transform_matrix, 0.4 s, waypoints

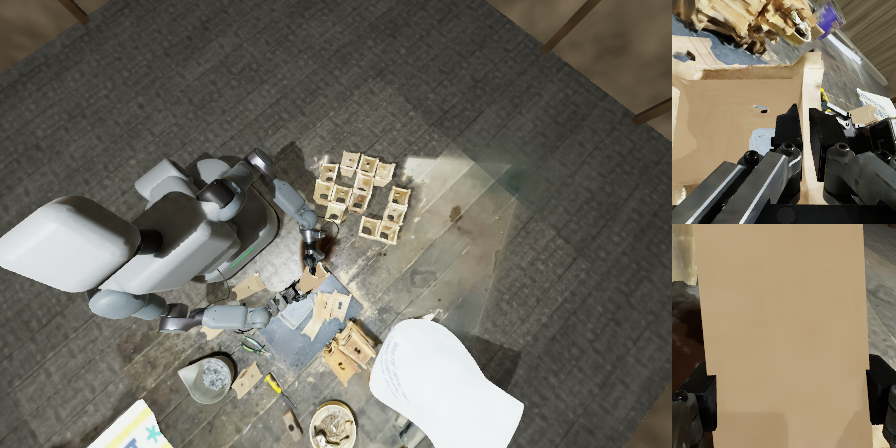R 384 167 170, 14 92 -35, 96 -5 26, 70. L 375 213 250, 74 -61 -30, -24 -64 73, 7. Camera 411 341 1449, -12 12 -98, 69 72 0
right matrix: -0.219 0.965 0.144 0.384 0.378 -0.052 0.924 0.167 0.899 0.257 -0.354 0.170; gripper: 0.070
left matrix: 0.635 -0.236 0.735 0.375 0.464 -0.644 -0.608 0.213 0.617 0.728 -0.299 0.250; gripper: 0.007

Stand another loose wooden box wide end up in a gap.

right matrix: -0.185 0.971 0.152 0.352 0.434 -0.058 0.899 0.069 0.882 0.232 -0.410 0.198; gripper: 0.101
left matrix: 0.636 -0.209 0.743 0.373 0.459 -0.672 -0.582 0.225 0.621 0.710 -0.331 0.257; gripper: 0.000
